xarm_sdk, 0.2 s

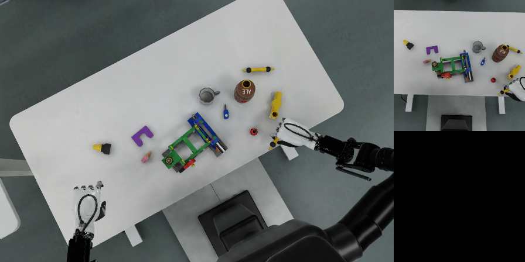R 296 -259 58, -11 65 -75, 90 38 20, 13, tips -66 138 177, -68 168 194, -65 125 143, -84 131 131, -103 137 120. L 416 345 255, 3 -38 -92, 92 -35 18, 45, tips 38 107 195, 40 183 210, 45 124 155, 66 127 146, 87 134 139. Camera 343 54 1395, 9 -5 -99, -48 -88 0
right.set_servo_cartesian([296.4, -259.0, 57.9, 165.2, -39.0, 122.2])
right.set_gripper_position(125)
right.move_thumb(-66.1, 137.8, 176.6)
right.move_index(-67.9, 167.9, 194.4)
right.move_middle(-65.3, 125.0, 142.6)
right.move_ring(-83.9, 131.1, 130.7)
right.move_little(-102.6, 137.3, 119.6)
left.set_servo_cartesian([416.4, 344.6, 255.1, 169.1, 19.9, 65.3])
left.set_gripper_position(406)
left.move_thumb(38.1, 106.7, 195.3)
left.move_index(40.5, 183.1, 209.5)
left.move_middle(45.5, 124.2, 154.6)
left.move_ring(66.3, 127.2, 145.6)
left.move_little(86.8, 133.9, 139.3)

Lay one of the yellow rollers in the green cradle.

right.set_servo_cartesian([296.9, -258.8, 59.5, 165.1, -38.9, 122.2])
right.set_gripper_position(0)
left.set_gripper_position(453)
left.move_thumb(38.1, 107.3, 195.2)
left.move_index(40.6, 182.3, 209.6)
